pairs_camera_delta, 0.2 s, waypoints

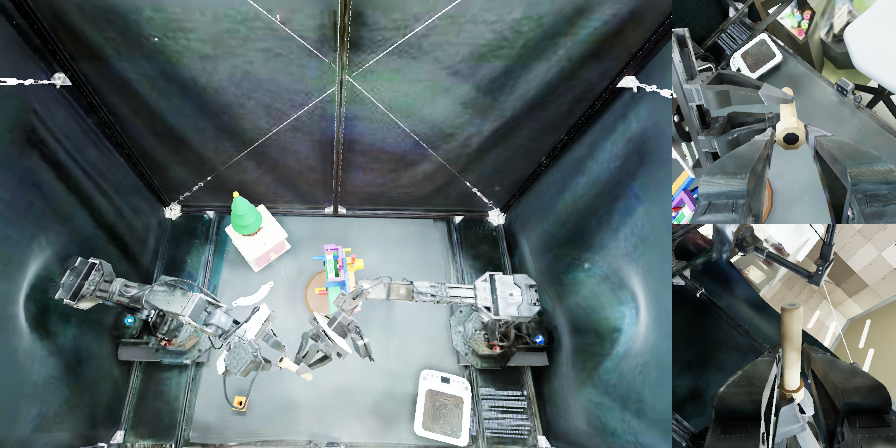R -78 310 819, -62 78 -8, 37 21 -90, 14. L -115 284 800, 69 60 41, -63 78 -8, 21. Camera 1256, 2 -44 -90

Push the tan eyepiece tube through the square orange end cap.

R: position x=+0 y=+0 z=+1 rotation rx=+0.0 ry=+0.2 rz=+0.4 grip=+13 | L: position x=+0 y=+0 z=-1 grip=-21
